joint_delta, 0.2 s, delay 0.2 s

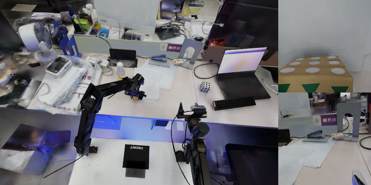R joints -1 8 2 7 -6 6, 251 -286 192, 100 10 1, 10 -99 -10, 88. L joints -38 117 89 -40 -5 -16, 383 26 46, 29 -14 -95, -34 -94 3, 57. Camera -182 0 941, 55 0 -83, 5 -100 3

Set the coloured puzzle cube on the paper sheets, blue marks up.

R519851527836261485500 L556326311688656343459
